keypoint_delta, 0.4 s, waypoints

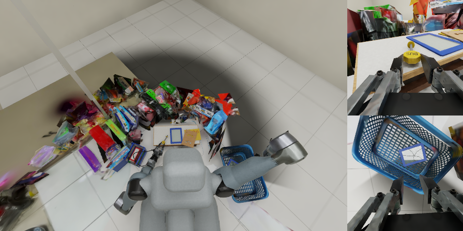R 595 1264 271, 0 100 0, -67 0 74, 30. L -108 1505 504, 43 12 90, 90 0 -43, 30. Camera 1647, 0 88 47, 100 1 0

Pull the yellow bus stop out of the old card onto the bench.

R500500499504500496498501502 L500505499494499503501499498
